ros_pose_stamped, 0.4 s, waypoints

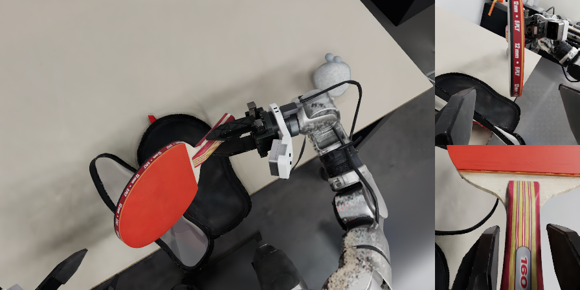R 304 -115 226, 27 96 -10, 36 -1 93, 32. L 225 121 267, 34 -93 -14, -87 -37 32, 60. Camera 110 3 844, 29 -18 -94, -54 -84 0
right_pose: {position: {x: 0.3044, y: -0.1152, z: 0.2258}, orientation: {x: -0.227, y: -0.704, z: -0.672, w: 0.027}}
right_gripper: {position: 0.0318}
left_pose: {position: {x: 0.2254, y: 0.1207, z: 0.2674}, orientation: {x: 0.682, y: -0.327, z: 0.470, w: 0.456}}
left_gripper: {position: 0.0597}

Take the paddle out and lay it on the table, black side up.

right_pose: {position: {x: 0.3047, y: -0.1151, z: 0.2306}, orientation: {x: -0.224, y: -0.701, z: -0.677, w: 0.023}}
right_gripper: {position: 0.0000}
left_pose: {position: {x: 0.2252, y: 0.1205, z: 0.2674}, orientation: {x: 0.682, y: -0.326, z: 0.469, w: 0.457}}
